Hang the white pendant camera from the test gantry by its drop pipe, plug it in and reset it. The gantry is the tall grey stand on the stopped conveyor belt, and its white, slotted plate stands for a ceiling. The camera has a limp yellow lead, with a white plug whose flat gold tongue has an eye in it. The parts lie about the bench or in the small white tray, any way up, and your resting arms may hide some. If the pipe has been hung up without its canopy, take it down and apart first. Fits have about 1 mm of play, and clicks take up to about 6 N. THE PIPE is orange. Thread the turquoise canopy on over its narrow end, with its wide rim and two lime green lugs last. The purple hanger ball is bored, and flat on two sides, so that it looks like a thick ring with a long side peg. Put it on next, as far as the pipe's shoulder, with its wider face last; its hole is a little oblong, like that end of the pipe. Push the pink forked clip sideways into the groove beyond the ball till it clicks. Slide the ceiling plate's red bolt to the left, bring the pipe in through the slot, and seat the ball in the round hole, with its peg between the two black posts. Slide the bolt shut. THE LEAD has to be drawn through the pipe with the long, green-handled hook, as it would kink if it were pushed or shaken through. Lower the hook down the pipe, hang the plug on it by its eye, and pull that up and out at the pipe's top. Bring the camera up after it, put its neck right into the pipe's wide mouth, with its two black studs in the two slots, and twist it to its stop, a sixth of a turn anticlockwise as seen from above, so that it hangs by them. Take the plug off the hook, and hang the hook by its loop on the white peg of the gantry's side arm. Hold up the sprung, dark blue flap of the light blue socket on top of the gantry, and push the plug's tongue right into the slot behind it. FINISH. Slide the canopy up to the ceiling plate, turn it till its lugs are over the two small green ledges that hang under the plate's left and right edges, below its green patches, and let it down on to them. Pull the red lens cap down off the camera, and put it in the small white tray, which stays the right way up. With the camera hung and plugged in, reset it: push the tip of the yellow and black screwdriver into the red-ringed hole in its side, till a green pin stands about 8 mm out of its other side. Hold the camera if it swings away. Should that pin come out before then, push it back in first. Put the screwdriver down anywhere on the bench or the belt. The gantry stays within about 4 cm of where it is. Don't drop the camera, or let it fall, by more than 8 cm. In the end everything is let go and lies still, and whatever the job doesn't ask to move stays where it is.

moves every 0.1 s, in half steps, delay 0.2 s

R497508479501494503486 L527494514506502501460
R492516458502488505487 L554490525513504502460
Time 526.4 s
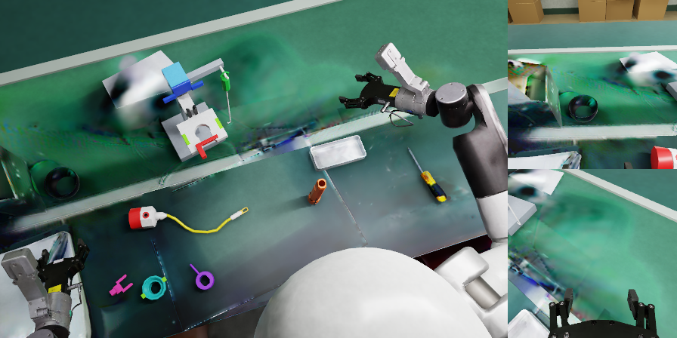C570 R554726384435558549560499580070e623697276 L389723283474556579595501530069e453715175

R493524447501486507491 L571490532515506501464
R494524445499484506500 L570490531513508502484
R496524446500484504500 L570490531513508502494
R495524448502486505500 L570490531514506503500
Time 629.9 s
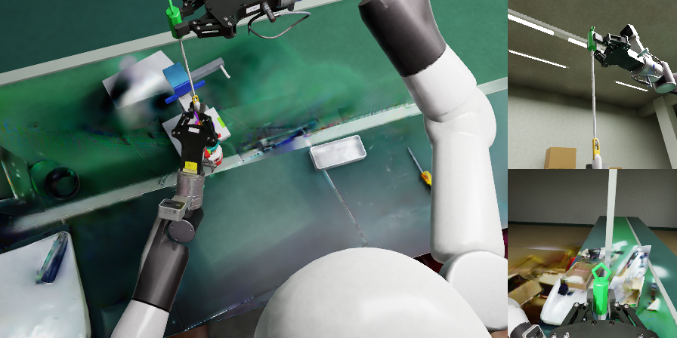C570 R466613344408501460460500592017e579653327 L468671344516434574598500480012e435703222

R494504508
R493500505
R493502510
R494502508
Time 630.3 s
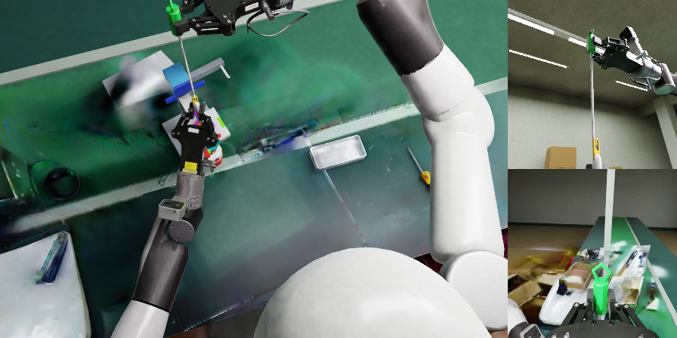C570 R465613346408501460460500592017e578653327 L467671344516434574598500480012e435703222

R492502507
R491500509 Le507508495
R492500507 Le507508495
R496500503
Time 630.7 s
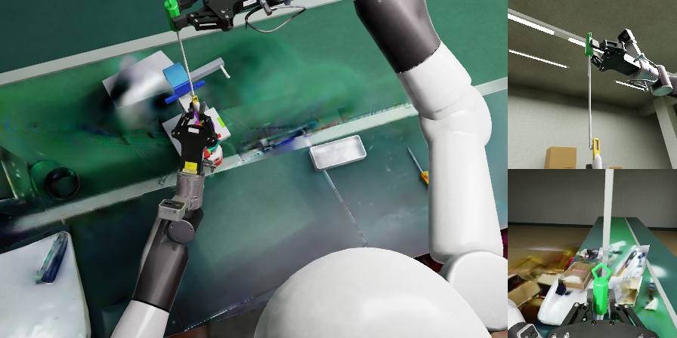C570 R464613348408501460460500592017e576652328 L468671344516434574598501479012e435704222

hold
hold
hold
hold
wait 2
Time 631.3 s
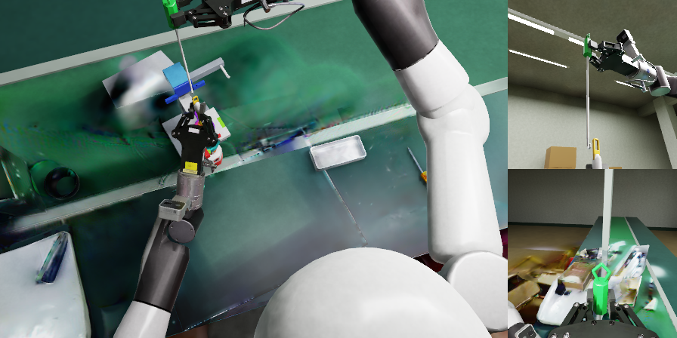C570 R464613349408501460460500592017e575651328 L467671344516434574598500480012e436704222

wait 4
R518522505500510500490
R538544510500522500490
R552558517498526499490
R543566517498526499490
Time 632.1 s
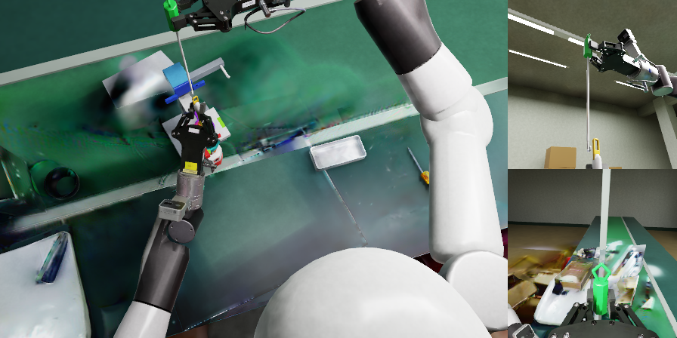C570 R465615349406501465465499594017e579654327 L467671344516434574598500480012e436704221

R534572517498528499490
R527566514498524499490
R521568513498524499490
R515572514498528499490
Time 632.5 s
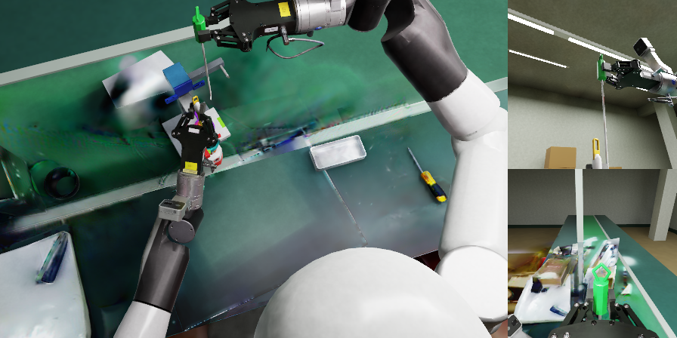C570 R473627353401501483483500599017e596663322 L467671344516434574598500480012e436704221

R512572513499526497490
R510570512499524497490e536530473
R509572513498526499490e532530471
R508572511496524498490
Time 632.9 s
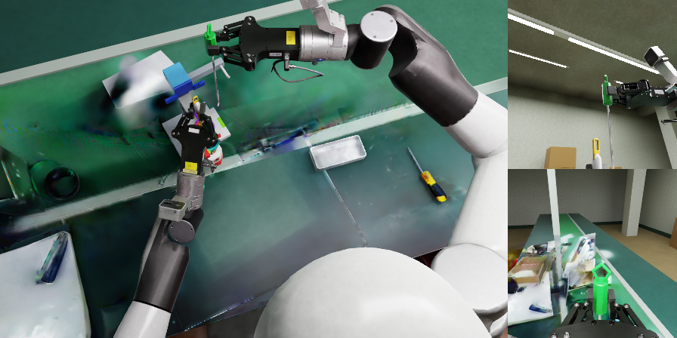C570 R475640356400501502502500600017e606667317 L467671344516434574598500480012e436704221

R511574510497524496490
R510572512499526497490
R508570511499524497490
R507574508498524499490
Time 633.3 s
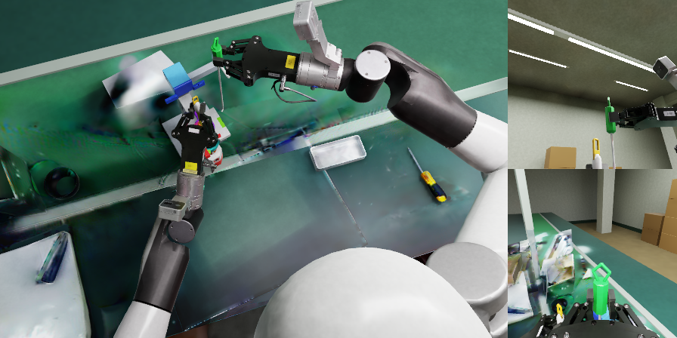C570 R476653359402501521521500598017e611672312 L467671344516434574598500480012e436704221

R510576512498526499490
R508574506497522496490
R507572508498524499490
R507574508498526499490e489544486
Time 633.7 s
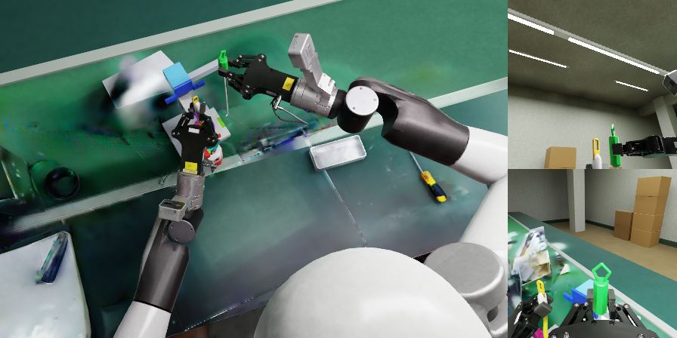C570 R478666362408501539539500592017e614675309 L467671344516434574598500480012e436704221

R504574504496522498490e488546485
R505570507496524500490
R505568507497526501490
R503566504498522499490
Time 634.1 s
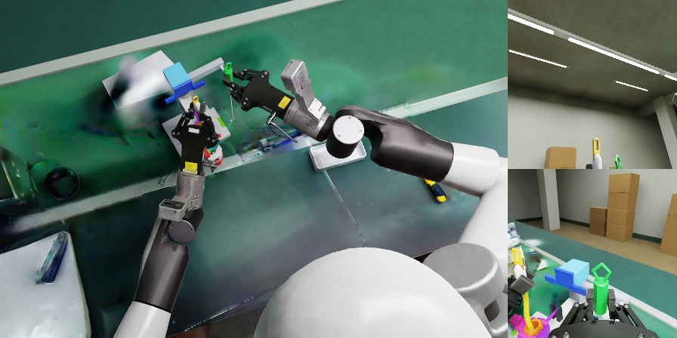C570 R480679365416501555555499584017e612682307 L467671344516434574598500480012e436704221

R502544501498512499490
R503534504497510501490
R505534507498512499490
R503536504498512499490
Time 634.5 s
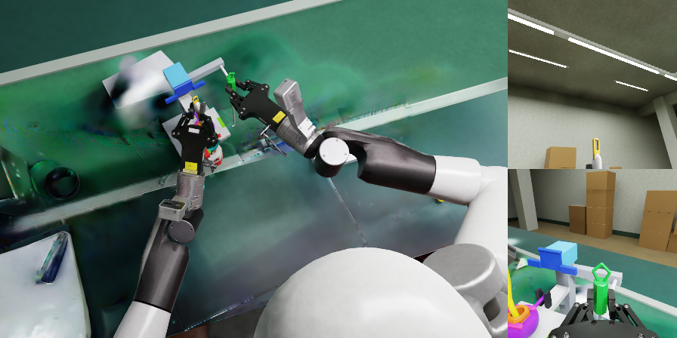C570 R481689366425501566566500575017e609688305 L467671344516434574598500480012e436704221

R503528504498510499490
R502524501498506499490
R504520502500506500490
R504520502500506500490
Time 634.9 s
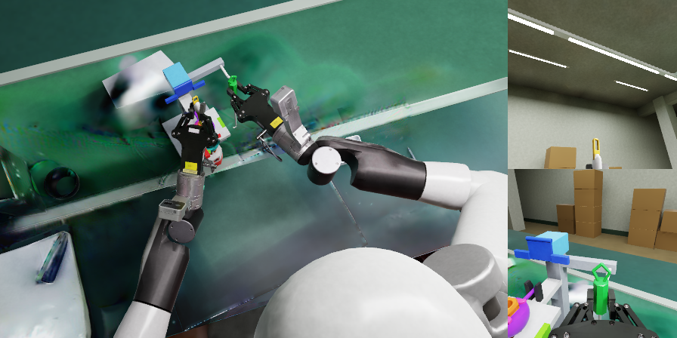C570 R481694367429501571571500571017e606692304 L467671344516434574598500480012e436704221

R502520501498506499490
R503520504498508499490
R504516502
R503510499
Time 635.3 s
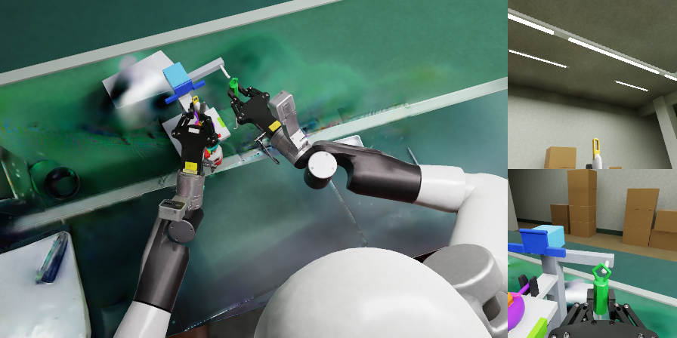C570 R482697368433501574574500567017e605694303 L467671344516434574598500480012e436704221

R502504501
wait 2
R495504509498498499490
R489508517
R486504524
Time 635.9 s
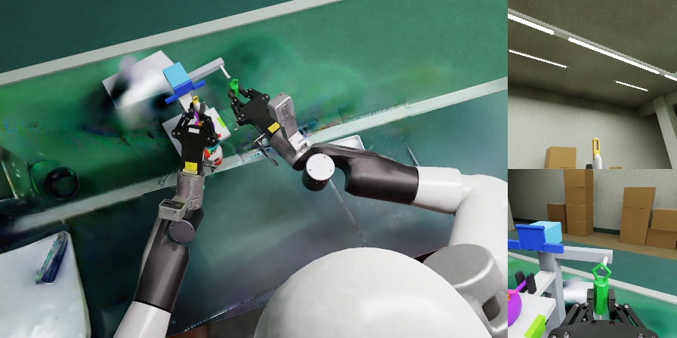C570 R482699368433502575575500567017e604695303 L467671344516434574598500480012e436704221

R484502523
R489500512
R493502510
R492504512
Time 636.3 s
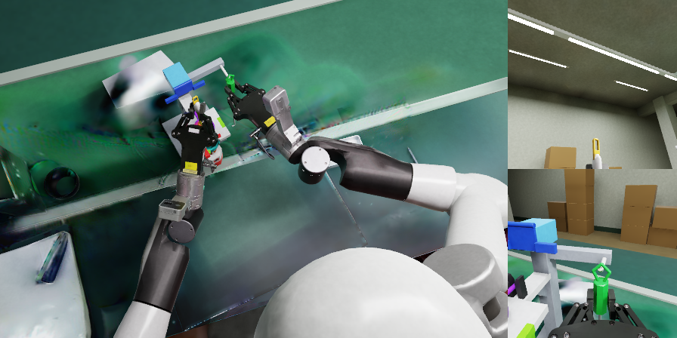C570 R479701372433503574574500567017e601695304 L467671344516434574598500480012e436704221

R491504513
R493500510
R493500510
R493502510
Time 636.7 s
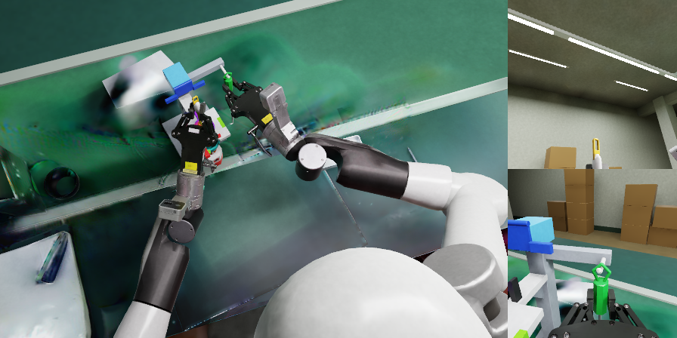C570 R478702374433503574574500567017e599696305 L467671344516434574598500480012e436704221

R492504512
R495504509
R498502504
hold
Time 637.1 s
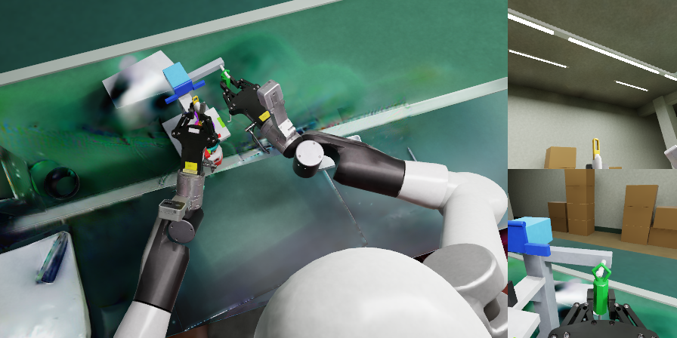C570 R477702376433502574574500567017e598696305 L467671344516434574598500480012e436704221

hold
R501502503500498500518
R501502503500498500518
R502500501500500500515
hold
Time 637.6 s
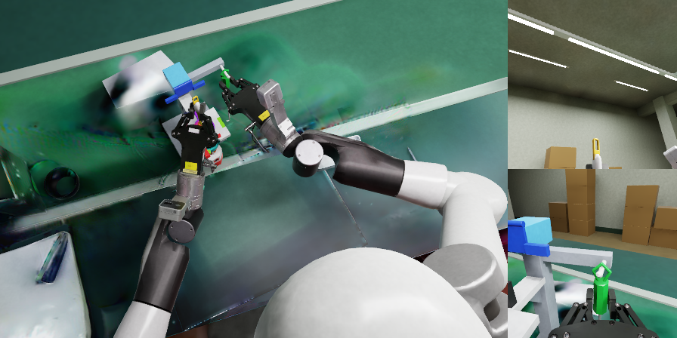C570 R477702376433502574574500568024e598696305 L467671344516434574598500480012e436704221

hold
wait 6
R516492477498494499500
R532484454495486497500
R538486456495488497500
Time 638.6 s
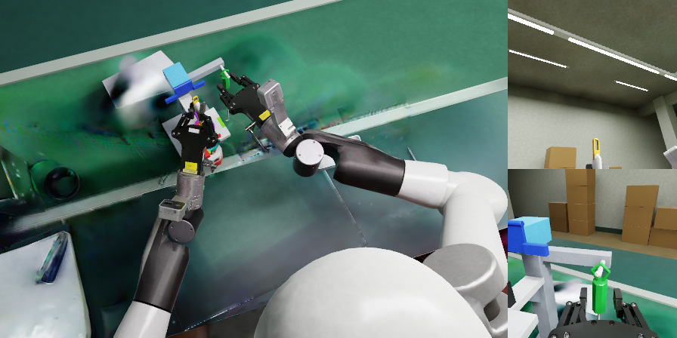C570 R477702375432502573573501568034e599696305 L467671344516434574598500480012e436704221

R524474470493480496500
R509460473488468496500
R504444484491466495500
R498442486491466495500
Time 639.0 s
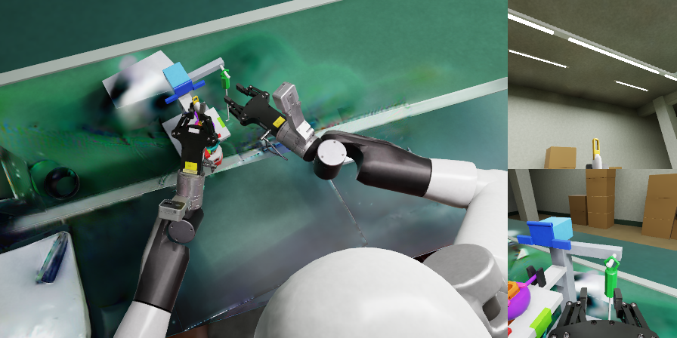C570 R481698366422508561562505578034e609688304 L467671344516434574598500480012e436704221

R486442488490466497500
R479442494490468497500
R470446498490466497500
R467450503490466497500e456506529
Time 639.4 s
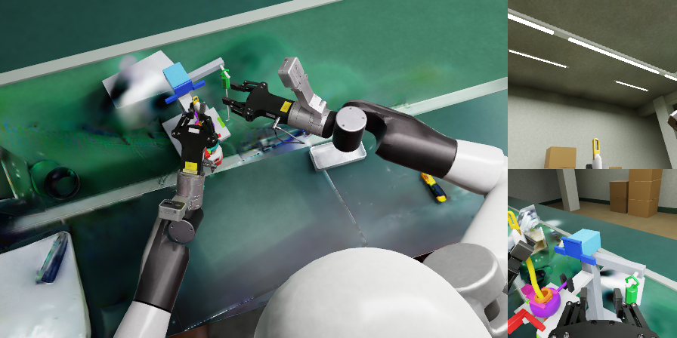C570 R479689361409516537539511591034e613680307 L467671344516434574598500480012e436704221

R472468511489468499500e452508528
R479482514491474500500
R487496513494480499500
R488498510494482499500
